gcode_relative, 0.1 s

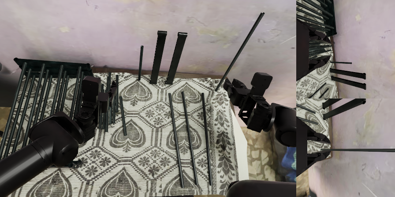R 534 -220 169, 84 0 -54, -1 -100 -1, 27. L 497 301 170, 87 -15 -47, -17 -99 1, 48. Camera 141 214 853, 40 -10 -91, 0 -99 12

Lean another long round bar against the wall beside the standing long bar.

T1 G91 G1 X-21.1 Y6.1 Z-14.1 A0.1 B5.9 C-0.5 S33.8
T2 G91 G1 X0.0 Y0.0 Z0.0 A0.0 B0.0 C0.0 S48.8
